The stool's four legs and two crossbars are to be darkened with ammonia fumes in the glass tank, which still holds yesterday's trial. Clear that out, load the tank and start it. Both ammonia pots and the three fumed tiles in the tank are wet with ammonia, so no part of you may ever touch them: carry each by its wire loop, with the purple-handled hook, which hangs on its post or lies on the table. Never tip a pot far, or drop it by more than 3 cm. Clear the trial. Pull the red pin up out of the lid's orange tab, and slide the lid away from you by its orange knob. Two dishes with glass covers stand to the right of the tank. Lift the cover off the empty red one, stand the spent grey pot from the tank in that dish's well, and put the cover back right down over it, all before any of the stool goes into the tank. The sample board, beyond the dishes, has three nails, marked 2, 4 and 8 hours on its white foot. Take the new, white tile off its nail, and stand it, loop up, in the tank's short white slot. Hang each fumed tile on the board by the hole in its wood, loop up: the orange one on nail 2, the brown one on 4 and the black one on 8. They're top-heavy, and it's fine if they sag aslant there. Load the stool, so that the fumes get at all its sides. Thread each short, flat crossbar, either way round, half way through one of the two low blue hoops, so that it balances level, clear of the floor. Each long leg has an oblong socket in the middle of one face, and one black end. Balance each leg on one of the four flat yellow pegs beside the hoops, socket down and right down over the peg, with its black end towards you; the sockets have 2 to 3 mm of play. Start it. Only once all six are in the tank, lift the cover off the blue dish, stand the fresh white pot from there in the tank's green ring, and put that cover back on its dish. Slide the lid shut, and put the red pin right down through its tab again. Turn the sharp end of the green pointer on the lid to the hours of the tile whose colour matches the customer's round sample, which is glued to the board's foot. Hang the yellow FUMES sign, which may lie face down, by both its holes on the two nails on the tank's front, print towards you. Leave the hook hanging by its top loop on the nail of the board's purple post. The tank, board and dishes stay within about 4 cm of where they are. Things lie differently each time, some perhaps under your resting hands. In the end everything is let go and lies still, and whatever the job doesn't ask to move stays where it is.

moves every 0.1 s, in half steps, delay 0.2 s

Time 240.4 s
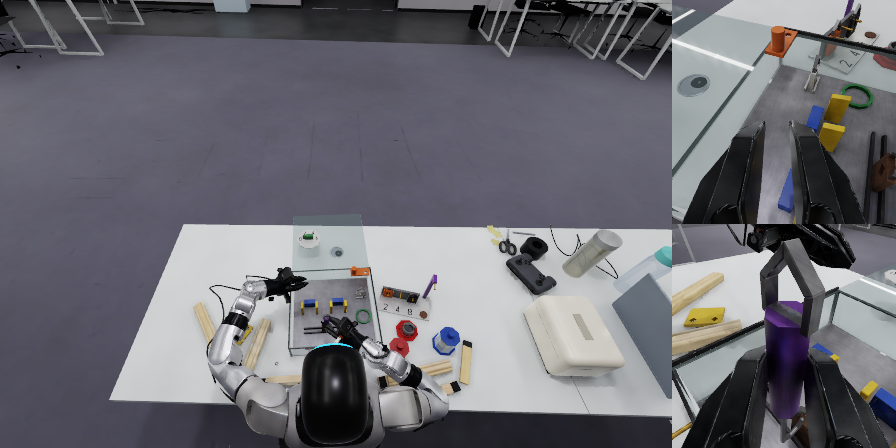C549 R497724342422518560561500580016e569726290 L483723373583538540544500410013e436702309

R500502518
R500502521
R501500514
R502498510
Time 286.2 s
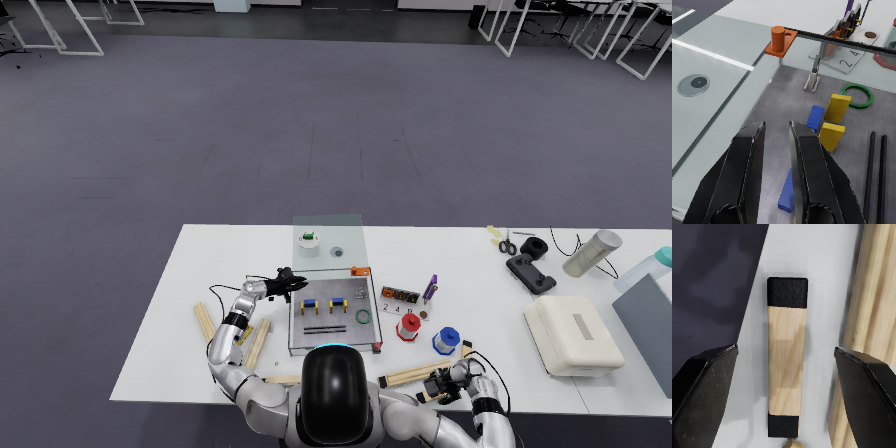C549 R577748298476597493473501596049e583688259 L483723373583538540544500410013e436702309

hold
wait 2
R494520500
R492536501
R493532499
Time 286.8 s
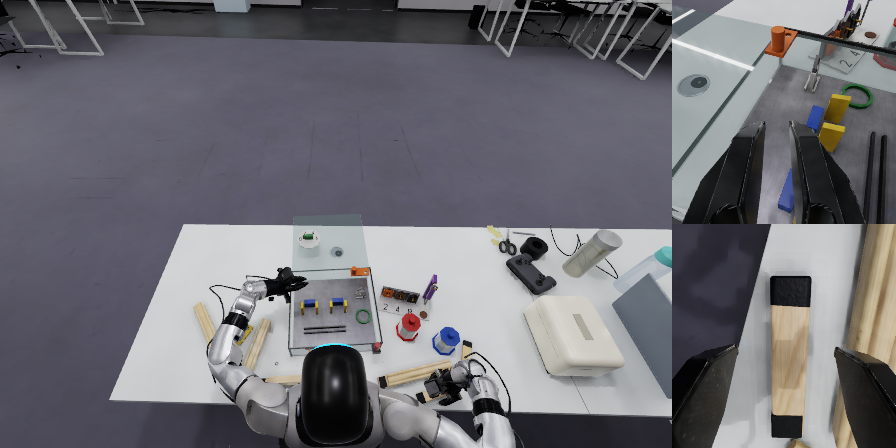C549 R577749298476597492473501596049e583688259 L483723373583538540544500410013e436702309

R494528498
R496526499
R496528502
R496524499
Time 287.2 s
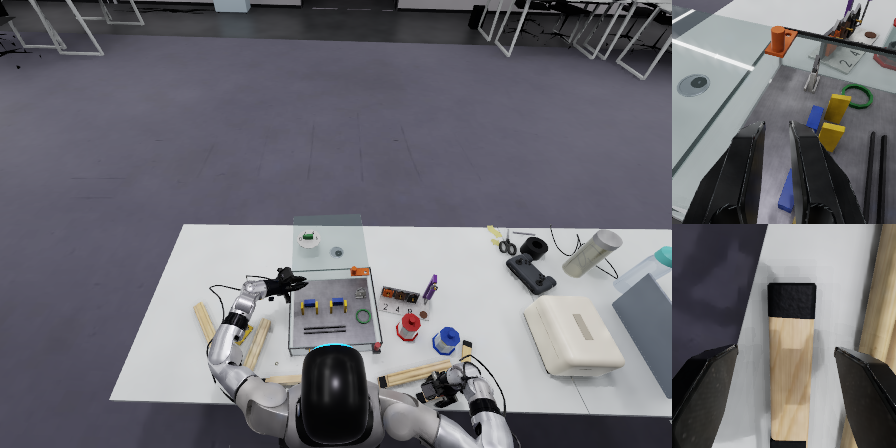C549 R576754297476597492474501597049e583690260 L483723373583538540544500410013e436702309

R498516499
R498514499
R497514500
R496516499
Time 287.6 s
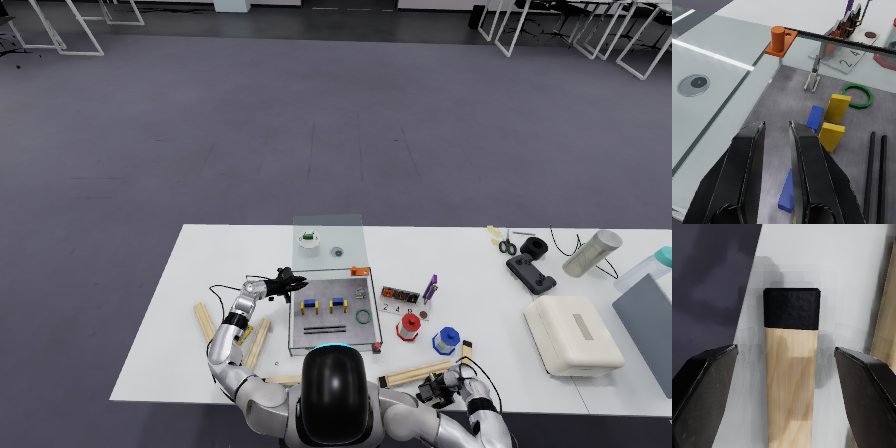C549 R576758297476597492474501597049e583691261 L483723373583538540544500410013e436702309

R496516499
R497510500
R500506500
hold
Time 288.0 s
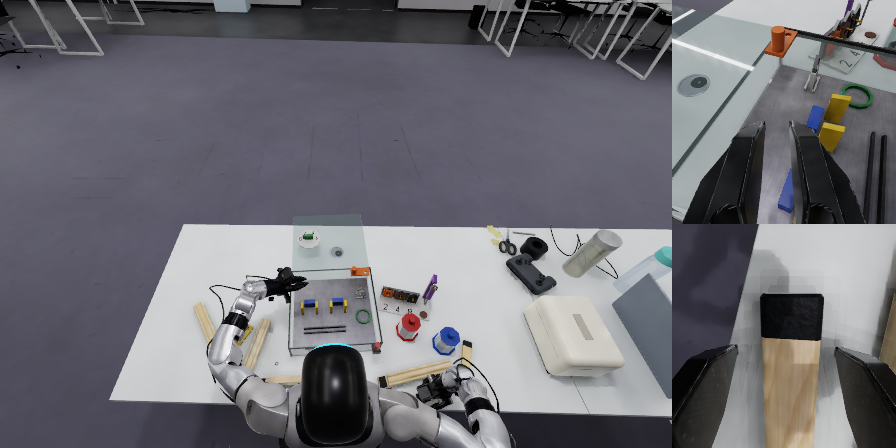C549 R575761297476597492474501596049e584692261 L483723373583538540544500410013e436702309

hold
hold
hold
R499500502502500501460
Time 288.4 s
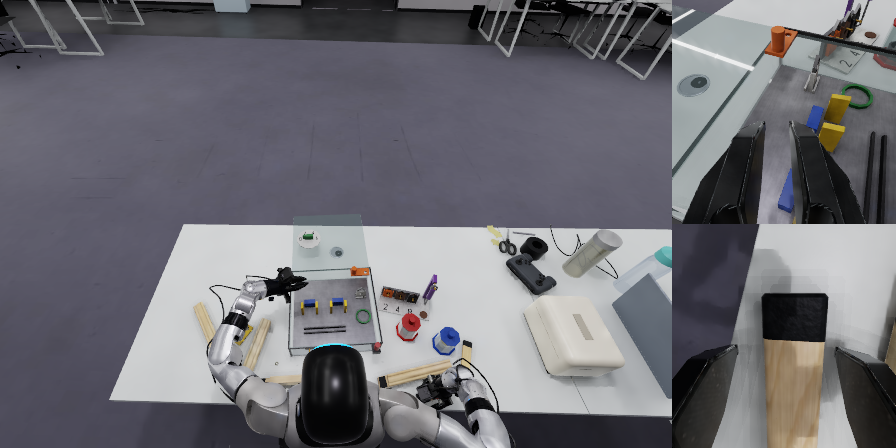C549 R575761297476597492474502597049e584692261 L483723373583538540544500410013e436702309

R499498502502500501460
R499500502500500500465
R499498502500500500472
R500500500500500500473
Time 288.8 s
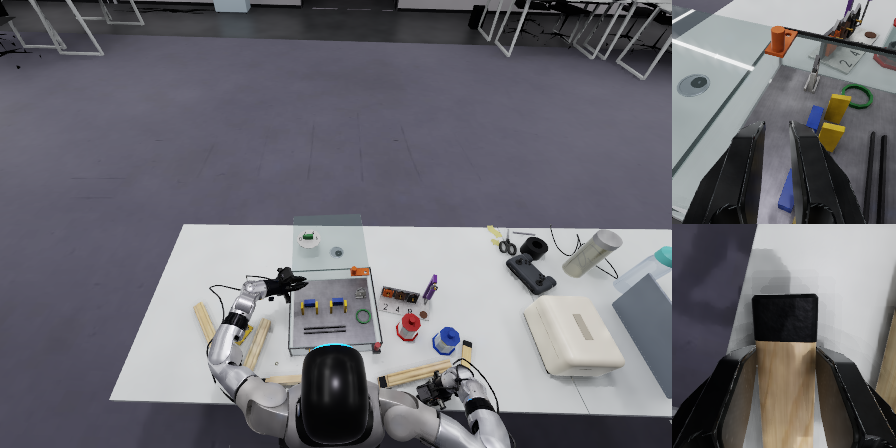C549 R575761297476597492474501597028e584692261 L483723373583538540544500410013e436702309

R500500500500500500473
hold
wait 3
R500480500 L508494481511510496538
R500460500 L518490460521520494538
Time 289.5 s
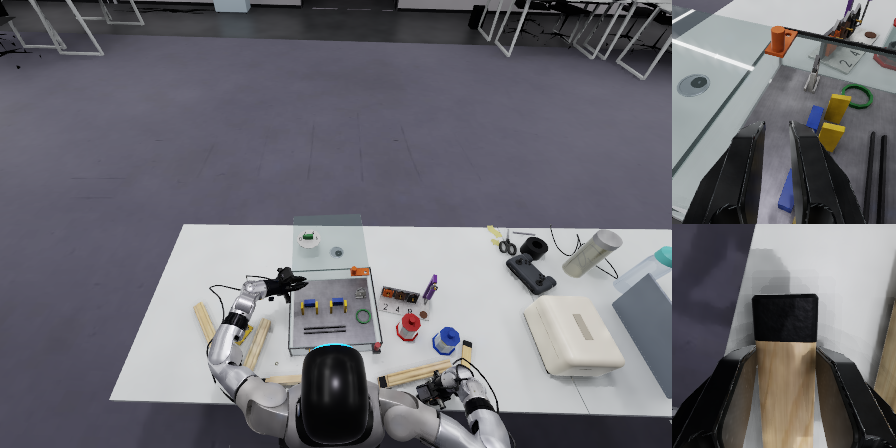C549 R575761297476597492474501597028e584692261 L483723373583538540544500410013e436702308

R497444503 L525482446531528492523
R498440509 L530478444533530492505
R491434513515496513490 L530476444535530493500
R487428518526492525490 L528478442535530493500
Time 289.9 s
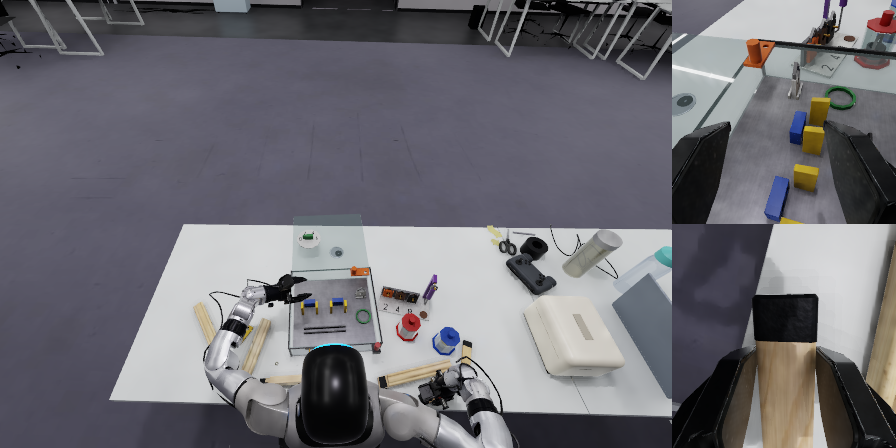C549 R575755296477597491474503597028e583689259 L485722367589531534534508406049e434705305

R478422526532490533490 L527480441535530493500
R471422531531490534490 L525482443533530492500
R478446523522494524490 L517486462522518495500
R472450526520496523490e500482503 L517488462521518494500
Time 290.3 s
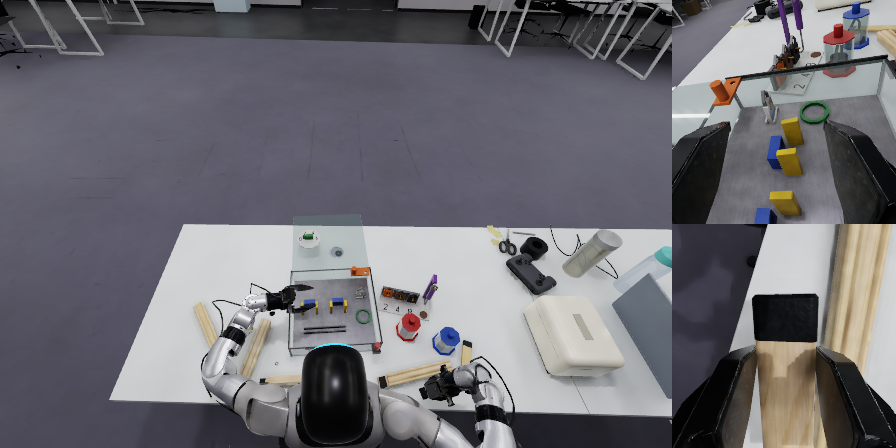C549 R573743299463593502471487595028e581688256 L490719357595521523517525405050e433707302

R464446530522494527490e500480506 L521488454524522494500
R469456527520496523490 L516492463520518496500
R464454533523496525490 L518490460522520495500
R456450533524496531490 L519490453524524494500
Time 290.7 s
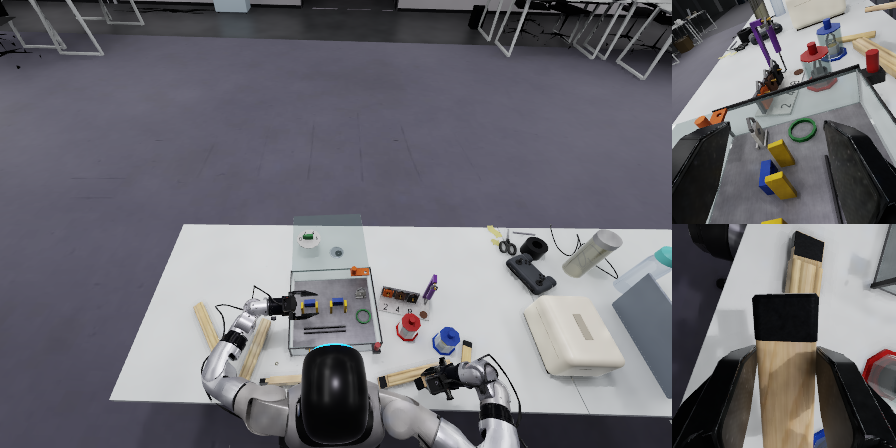C549 R567734303450586510470472591028e581686256 L493717350598515514507538408050e433709300

R464460527519496524490 L517492462518518494500
R458462527519496527490 L517492459521520494500
R448462530521494531490 L520492452524524494500
R435460534524492539490 L524488441531528492500
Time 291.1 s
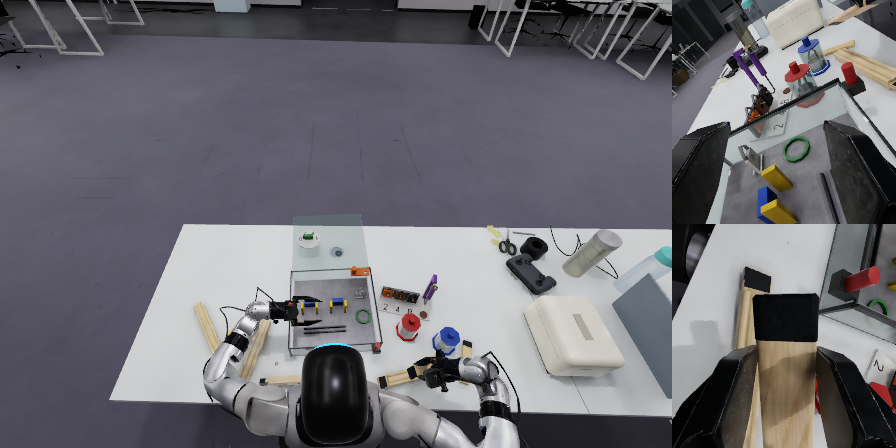C549 R561727308438576519473457586028e582686257 L496715344599510504498549413050e433711300

R432464531523492541490 L525488437531528492500
R430470527522492542490 L525488437531530492500
R428476523520492544490 L525490437531530492500
R428484517518490544490 L524490439531530492500
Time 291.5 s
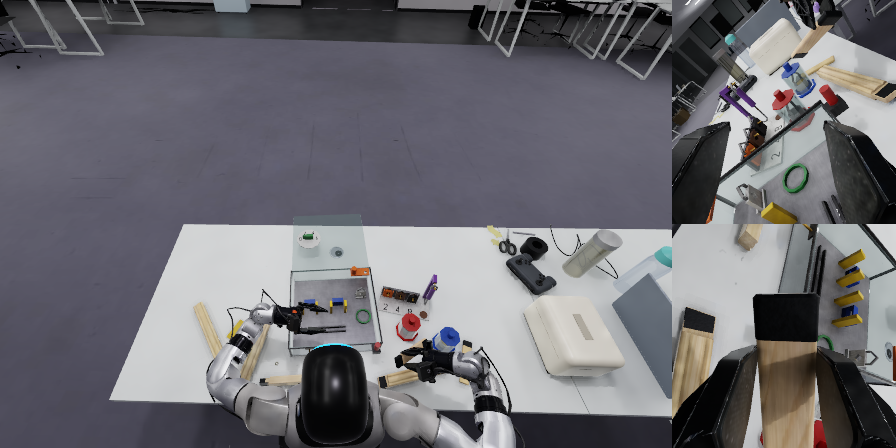C549 R550721314422558525480439577028e583689260 L500713334599506489488563424050e435713300

R426490513515490541490 L525490437531530492500
R425492507513490543490 L515494458520520496500
R424494506513490543490 L508498478510510498500
R429494503510490540490 L502502491e504508495
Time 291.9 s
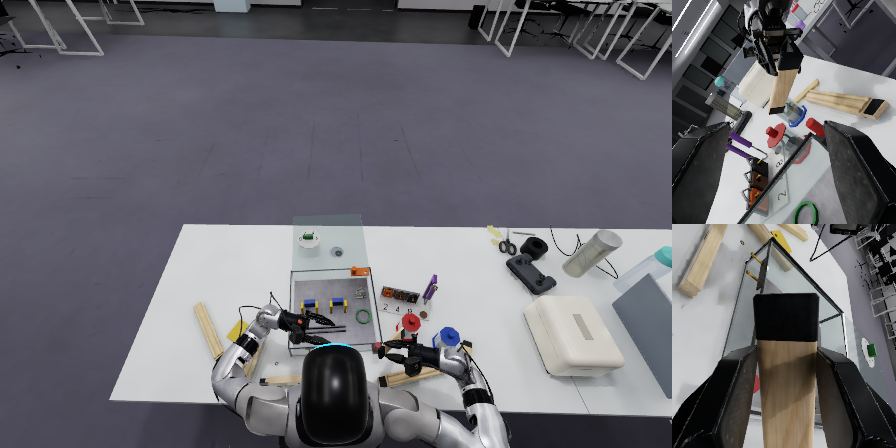C549 R538718319409532527493426567028e584697265 L504710325596505473480577439050e437715301

R439494501505490534490 L502502494
R450496500502492528490
R467498498501494517490 L500502497
R474494499501494514490 L500502497
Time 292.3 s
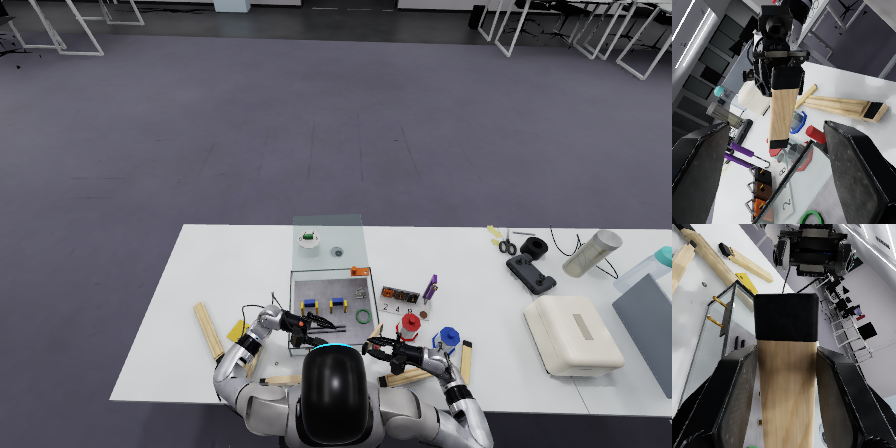C549 R526716321403508524508421561028e582708269 L505710323596505471479579442050e437716301

R477490502502494513490
R476488503503496515490
R479490503501496514490
R480490502502496513490
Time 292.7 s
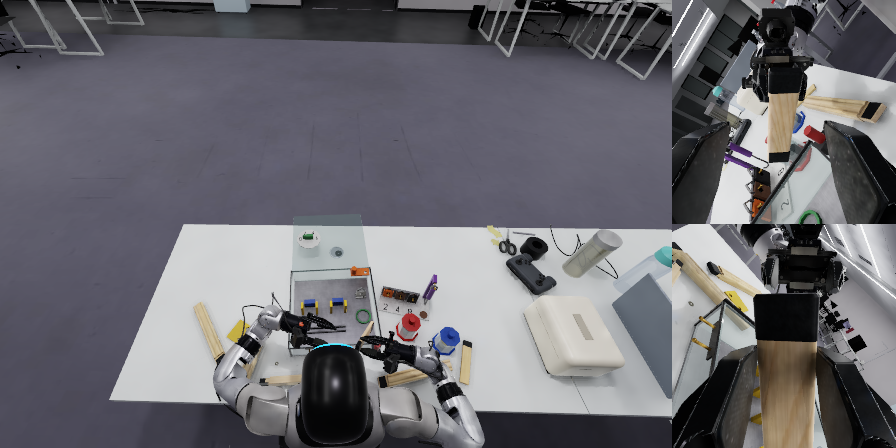C549 R522715321402499521513421560028e580713271 L505710323596505471478578442050e437716301

R482490503504496511490
R483490501502496510490
R484492500502496510490
R488494498502498507490
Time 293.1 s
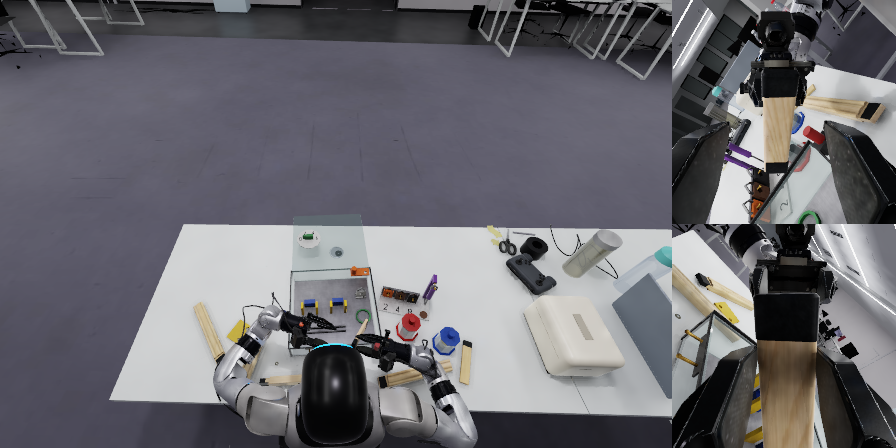C549 R519714322402493520518421559028e579716273 L505710323595505471478578442050e437716301

R493494499
R495494496
R495494496
R495494496
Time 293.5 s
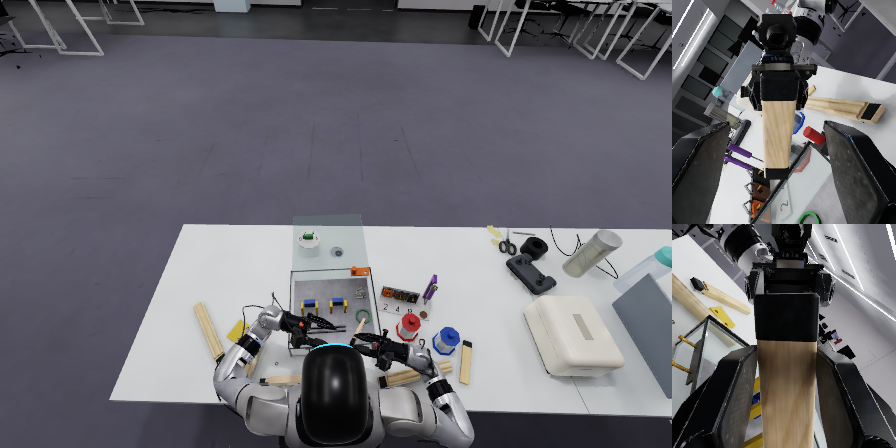C549 R518714323402490520520422559028e578718273 L505710323595505471478578442050e437716301

R495494496
R495494496
R497496497
hold
hold
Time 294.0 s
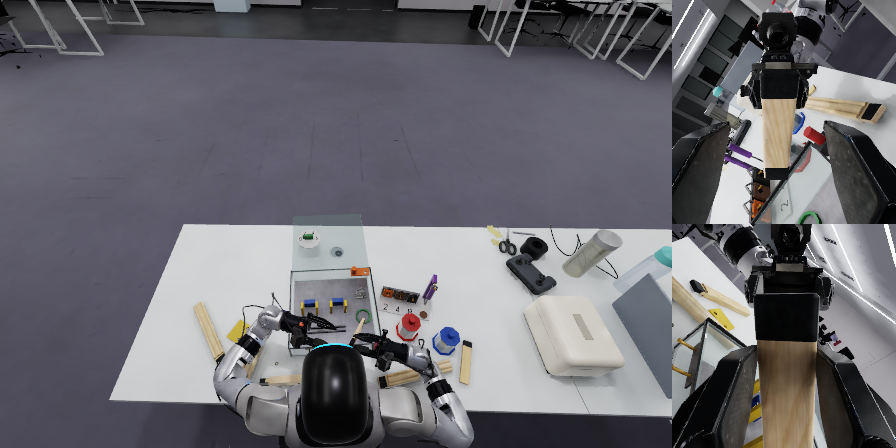C549 R517713322402489519520421559028e578718273 L505710323595505471478578442050e437716301

hold
L519502493
L534502487503498500500
L533506489
L529510491
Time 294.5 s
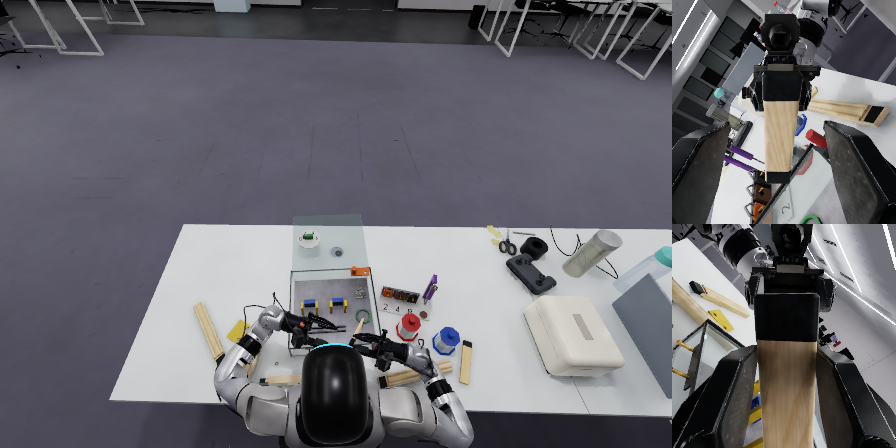C549 R517713322402489519520421558028e578718273 L506710322596504471479579442050e438717301

L528508492503500500500
L528508489
L523508491503498503500
L516508493
